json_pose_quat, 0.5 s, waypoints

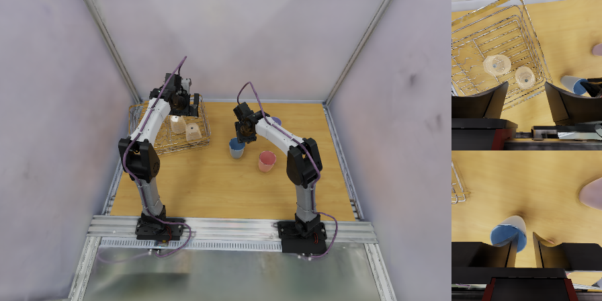R 393 -59 101, 40 10 -91, 21 -98 -2, 33. L 475 209 202, 57 -20 -80, -16 -98 13, 86. Camera -170 16 945, 52 1 -86, 3 -100 0
{"right": {"position": [0.393, -0.059, 0.101], "rotation": [0.031, -0.972, -0.101, -0.210], "gripper": 0.033}, "left": {"position": [0.475, 0.209, 0.202], "rotation": [0.088, 0.946, -0.057, 0.307], "gripper": 0.086}}

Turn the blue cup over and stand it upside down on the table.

{"right": {"position": [0.391, -0.059, 0.096], "rotation": [0.030, -0.973, -0.099, -0.206], "gripper": 0.000}, "left": {"position": [0.474, 0.209, 0.202], "rotation": [0.087, 0.946, -0.055, 0.308]}}
